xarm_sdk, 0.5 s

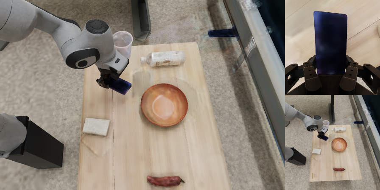R 449 193 93, -1 -1 -100, -56 -83 1, 54. Camera 558 -309 931, 3 45 -89, 100 -8 -1
arm.set_servo_cartesian([448.9, 193.0, 93.4, 179.4, 0.2, -34.0])
arm.set_gripper_position(545)

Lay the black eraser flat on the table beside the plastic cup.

arm.set_servo_cartesian([416.2, 259.3, 83.2, 179.5, 0.1, -34.3])
arm.set_gripper_position(146)
